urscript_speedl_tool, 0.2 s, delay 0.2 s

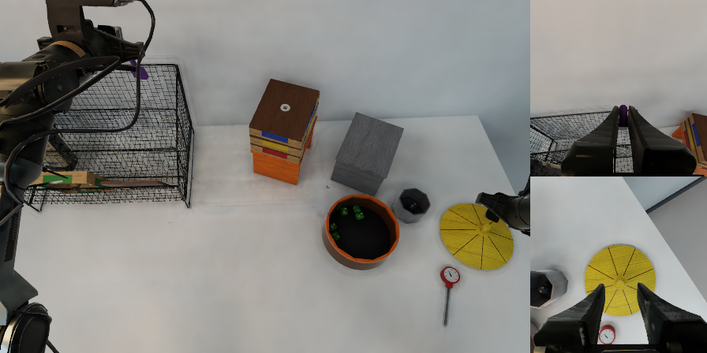R 476 680 301, 17 93 32, 89 0 -46, 40. L -242 390 485, 6 42 90, 100 2 -7, 10. Camera 792, 0 87 50, 100 0 0

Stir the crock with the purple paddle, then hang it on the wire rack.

speedl(in_tool([0.000, 0.000, 0.000, 0.00, 0.00, 0.00]), a=5) # right
rq_move(153) # right
speedl(in_tool([-0.201, -0.036, 0.177, 0.07, -0.58, -0.06]), a=5) # left
rq_move(255) # left
